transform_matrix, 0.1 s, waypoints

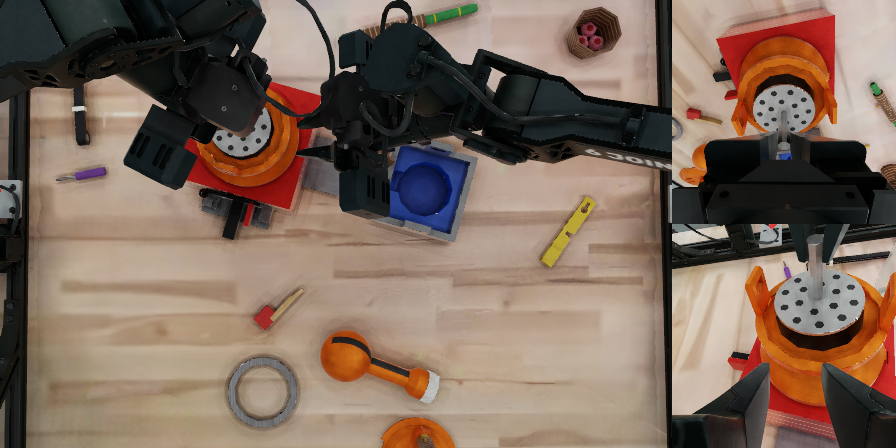R 116 38 165, -8 83 -55, 99 -1 -16, 28. L 137 120 193, -15 -30 -94, 89 -45 1, 11. Camera -4 4 865, 4 1 -100, -1 -100 -1
right matrix: 0.134 0.988 -0.081 0.116 0.558 -0.008 0.830 0.038 0.819 -0.157 -0.552 0.165; gripper: 0.028
left matrix: 0.423 0.895 -0.145 0.137 0.842 -0.447 -0.303 0.120 -0.336 0.006 -0.942 0.193; gripper: 0.011

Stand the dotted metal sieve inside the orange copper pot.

right matrix: 0.134 0.988 -0.081 0.117 0.556 -0.007 0.831 0.039 0.820 -0.156 -0.550 0.165; gripper: 0.027
left matrix: 0.426 0.893 -0.143 0.136 0.841 -0.449 -0.301 0.121 -0.333 0.008 -0.943 0.180; gripper: 0.000
